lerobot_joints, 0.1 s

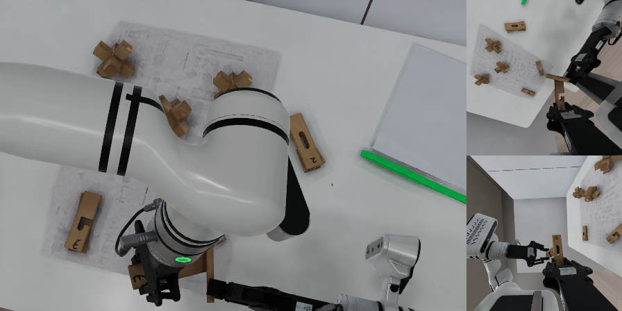R joints 13 107 -116 -57 133 83 -33, 208 14 227, -4 100 3, 1 3 -100, 27. L joints -106 -82 -29 -83 -118 94 156, 203 96 264, -21 29 -93, -85 -53 2, 27. Camera 157 -17 949, 28 7 -96, 26 -97 0
{"right_j1.pos": 12.8, "right_j2.pos": 106.6, "right_j3.pos": -116.0, "right_j4.pos": -57.3, "right_j5.pos": 132.7, "right_j6.pos": 83.1, "right_j7.pos": -33.2, "right_grip.pos": 44, "left_j1.pos": -105.7, "left_j2.pos": -82.3, "left_j3.pos": -29.0, "left_j4.pos": -82.7, "left_j5.pos": -117.8, "left_j6.pos": 94.4, "left_j7.pos": 155.8, "left_grip.pos": 43}

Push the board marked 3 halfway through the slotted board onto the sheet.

{"right_j1.pos": 12.8, "right_j2.pos": 106.6, "right_j3.pos": -116.0, "right_j4.pos": -57.3, "right_j5.pos": 132.6, "right_j6.pos": 83.1, "right_j7.pos": -33.2, "right_grip.pos": 0, "left_j1.pos": -103.9, "left_j2.pos": -79.0, "left_j3.pos": -30.0, "left_j4.pos": -89.4, "left_j5.pos": -116.6, "left_j6.pos": 90.8, "left_j7.pos": 153.1, "left_grip.pos": 0}
